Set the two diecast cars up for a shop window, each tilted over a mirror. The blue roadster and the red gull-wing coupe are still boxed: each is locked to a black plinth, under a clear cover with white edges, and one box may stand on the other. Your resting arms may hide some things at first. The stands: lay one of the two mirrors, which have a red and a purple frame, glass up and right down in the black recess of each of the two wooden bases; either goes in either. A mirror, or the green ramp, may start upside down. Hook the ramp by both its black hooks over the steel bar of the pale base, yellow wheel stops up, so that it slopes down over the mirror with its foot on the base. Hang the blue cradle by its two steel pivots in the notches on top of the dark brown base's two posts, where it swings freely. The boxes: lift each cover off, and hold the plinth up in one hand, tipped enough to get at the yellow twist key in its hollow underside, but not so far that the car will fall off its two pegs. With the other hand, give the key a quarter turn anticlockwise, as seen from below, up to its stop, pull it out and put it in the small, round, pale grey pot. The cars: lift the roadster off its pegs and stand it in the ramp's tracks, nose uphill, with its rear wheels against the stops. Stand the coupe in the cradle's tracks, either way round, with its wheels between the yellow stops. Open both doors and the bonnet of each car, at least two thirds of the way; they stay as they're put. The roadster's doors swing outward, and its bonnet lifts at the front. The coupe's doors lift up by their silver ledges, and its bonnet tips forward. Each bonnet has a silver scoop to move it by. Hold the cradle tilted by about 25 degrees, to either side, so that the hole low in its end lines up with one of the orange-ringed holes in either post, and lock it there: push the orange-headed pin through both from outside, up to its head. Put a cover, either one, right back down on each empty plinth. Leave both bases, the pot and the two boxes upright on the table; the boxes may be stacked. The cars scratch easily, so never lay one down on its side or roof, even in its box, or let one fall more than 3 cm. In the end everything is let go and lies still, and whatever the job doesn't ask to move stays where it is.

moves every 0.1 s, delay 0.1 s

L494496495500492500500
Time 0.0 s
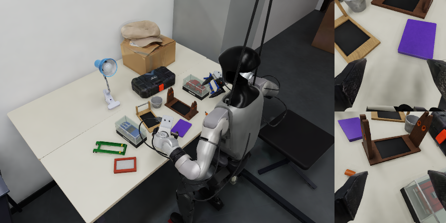C545 R549718507419551472458483589082e625697487 L500728446518557580596506473083e524698372

L488492490501484500500
L484486487502479500500
L482484487502478500500
L482484486501478500500
L482485486501478500500
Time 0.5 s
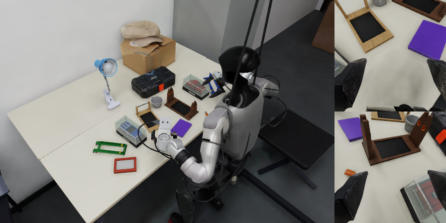C545 R549718507419551472458483589082e625697487 L494725441498557582600505498083e530698370

L482487485501478500500
L483488485501478500500
L483489484501478500500
L484490484500478499500
L484492483500478499500
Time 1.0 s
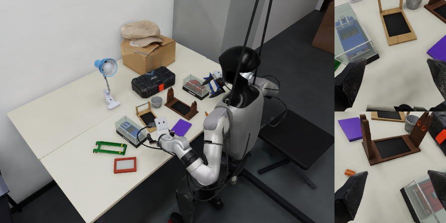C545 R549718507419551472458483589082e625697487 L486719435471555578595505532083e535700370

L484493483500478499500
L484495482500477499500
L484496482500477499500e499509509
L485499482500478499500e498508509
L486501483500479498500
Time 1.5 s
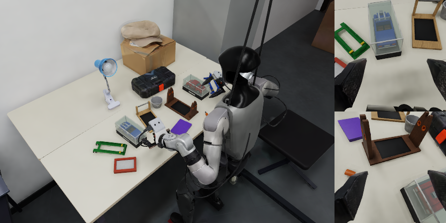C545 R549718507419551472458483589082e625697487 L479716428446554564578504563083e535706374

L485502483500478499500
L486505482499478498500
L487508481499478498500e498511516
L487510481499478498500e499508513
L486513482500479498500
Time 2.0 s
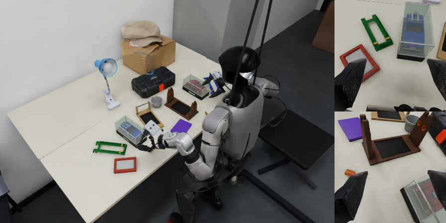C545 R549718507419551472458483589082e625697487 L471717421427554543552503585083e533712383

L485513485501479498500
L485516484500478499500
L485519483499478499500e505506510
L485521483499479499500e507504505
L486519488500482500500
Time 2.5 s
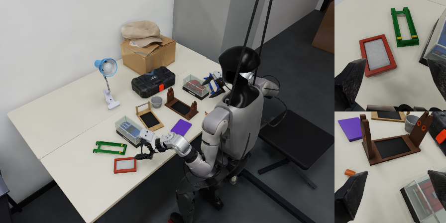C545 R549718507419551472458483589082e625697487 L465723413418555517520500598083e535716389

L489516491500485500500
L492512494500489500500
L493510495500492501500
L495509496499494501500
L495507498499495501500
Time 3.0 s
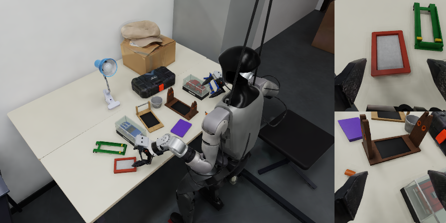C545 R549718507419551472458483589082e625697487 L460730408417556500500499600083e536717393

L496507499499495500500
L496506500500496500500
L497506499500496500500
L497504500499497501500
L498502502
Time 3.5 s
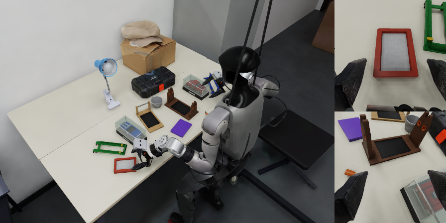C545 R549718507419551472458483589082e625697487 L459733406418556494492499600083e537718394

L499500503
L500499504
L500499504
L500499504
L500499504
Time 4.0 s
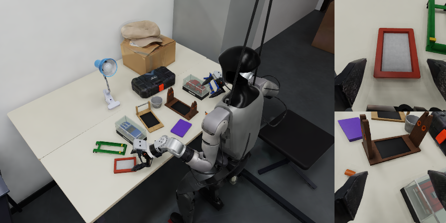C545 R549718507419551472458483589082e625697487 L458734406417556492490499600083e537718395

L500499503
L500498502
L500498502
L500498501
hold
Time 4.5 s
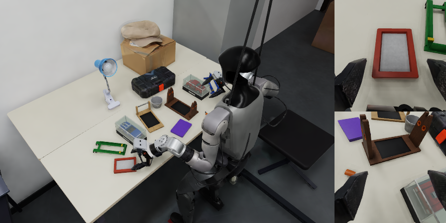C545 R549718507419551472458483589082e625697487 L458733407417555492491500600083e537718395

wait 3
L492505499
L485509498
L482511496
L485509496
L490506497
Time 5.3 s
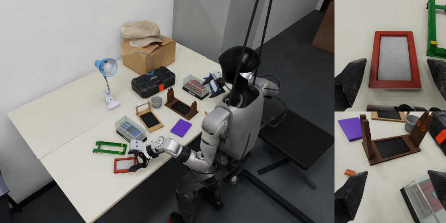C545 R549718507419551472458483589082e625697487 L454736407417556493491499600083e534717395

L492505497500499501500
L492504497
L491503497
L490503498
L491503498
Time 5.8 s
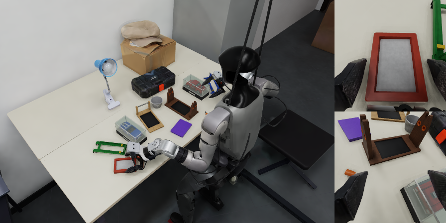C545 R549718507419551472458483589082e625697487 L451738406417555493490499600083e532717395

L491503497
L494502497
L496500498
L498499499
L498499499
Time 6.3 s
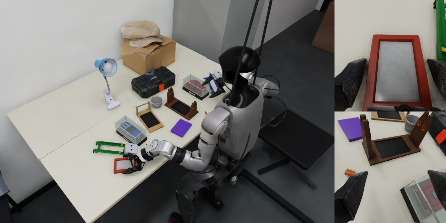C545 R549718507419551472458483589082e625697487 L449740406417555492490499600083e531717395

L498498499
L498499499
L499499499
hold
hold
hold
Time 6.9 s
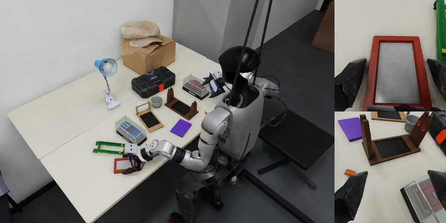C545 R549718507419551472458483589082e625697487 L449740405417555492490499600083e531717395

L500499500500499500460
L500499500500499500460
L500500500500500500460
L500500500500500500460
L500500500500500500460
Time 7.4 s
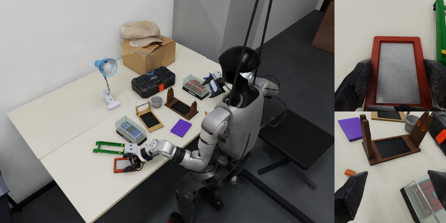C545 R549718507419551472458483589082e625697487 L448739405417555492490499599065e530717395

L500500499500500500460
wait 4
L500487499
L500475499
L500473502
L501479503
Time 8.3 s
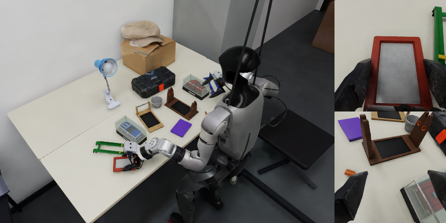C545 R549718507419551472458483589082e625697487 L448734405417555491490500599065e528716396

L500472517498505500490
L498459533495510501490
L500453544494514502490
L504456546494516500490
L508461548495517499490
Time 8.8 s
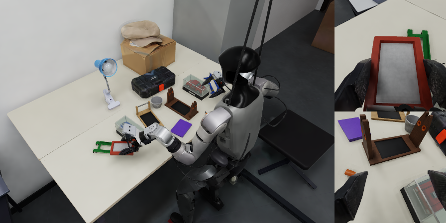C545 R549718507419551472458483589082e625697487 L447717416414552498500504600065e519713401

L510462550496517498490
L512472546498517498490
L514481546500517496490
L515485545501516496490
L511490533502511496490
